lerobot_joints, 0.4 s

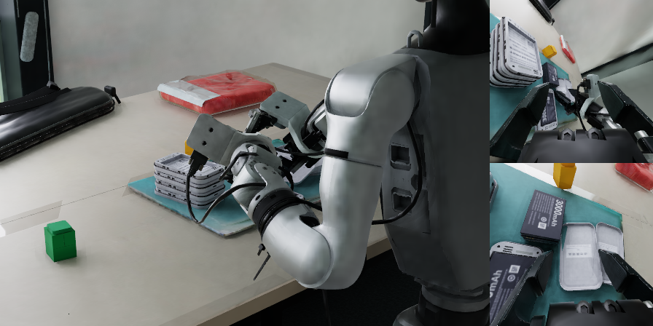R joints -41 -14 29 -7 68 65 -72, 339 -48 27, 73 -4 -69, 19 -94 27, 69. L joints 0 21 3 -29 -89 33 12, 293 74 113, 84 -53 -10, -18 -44 88, 72. Camera -626 849 550, 71 -60 -37, -65 -76 0
{"right_j1.pos": -40.7, "right_j2.pos": -14.1, "right_j3.pos": 28.7, "right_j4.pos": -7.1, "right_j5.pos": 68.4, "right_j6.pos": 65.4, "right_j7.pos": -71.5, "right_grip.pos": 84, "left_j1.pos": 0.0, "left_j2.pos": 20.8, "left_j3.pos": 2.5, "left_j4.pos": -29.2, "left_j5.pos": -89.3, "left_j6.pos": 33.2, "left_j7.pos": 12.3, "left_grip.pos": 89}

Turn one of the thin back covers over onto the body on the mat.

{"right_j1.pos": -40.7, "right_j2.pos": -14.9, "right_j3.pos": 28.7, "right_j4.pos": -7.1, "right_j5.pos": 68.6, "right_j6.pos": 66.1, "right_j7.pos": -71.3, "right_grip.pos": 85, "left_j1.pos": 0.0, "left_j2.pos": 20.8, "left_j3.pos": 2.5, "left_j4.pos": -29.2, "left_j5.pos": -89.3, "left_j6.pos": 33.2, "left_j7.pos": 12.3, "left_grip.pos": 89}
